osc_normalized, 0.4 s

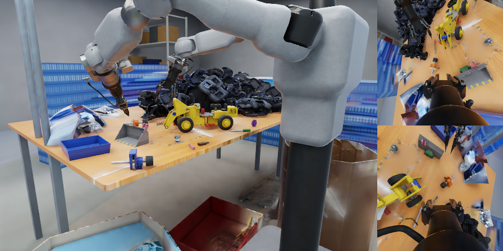R 709 34 123, 29 27 -92, 85 36 38, 71. L 665 273 110, 36 -55 -75, -80 23 -55, 29. Camera -249 853 295, 67 -71 -23, -73 -68 0

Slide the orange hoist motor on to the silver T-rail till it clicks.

[0.000, 0.000, 0.000, 0.000, 0.000, 0.000, -0.63, 0.263, -0.145, -0.076, 0.120, -0.230, -0.093, 0.32]
